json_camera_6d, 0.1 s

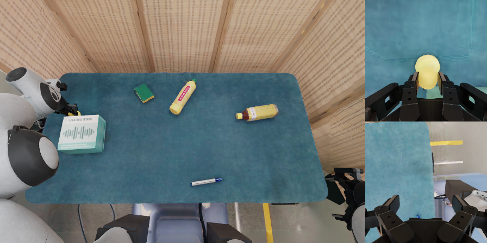R 421 212 497, 2 36 93, -8 93 -36, 85. L -568 -40 905, -1 37 93, 100 -6 4, 30. Camera 881, 1 -36 -93
{"right": {"position": [0.421, 0.212, 0.497], "rotation": [0.997, 0.066, -0.045, -0.078, 0.929, -0.362], "gripper": 0.085}, "left": {"position": [-0.568, -0.040, 0.905], "rotation": [-0.074, -0.928, 0.366, 0.997, -0.064, 0.041], "gripper": 0.030}}

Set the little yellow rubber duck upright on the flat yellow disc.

{"right": {"position": [0.421, 0.212, 0.496], "rotation": [0.997, 0.065, -0.045, -0.078, 0.929, -0.362], "gripper": 0.085}, "left": {"position": [-0.570, -0.044, 0.915], "rotation": [-0.073, -0.931, 0.359, 0.997, -0.066, 0.031], "gripper": 0.000}}
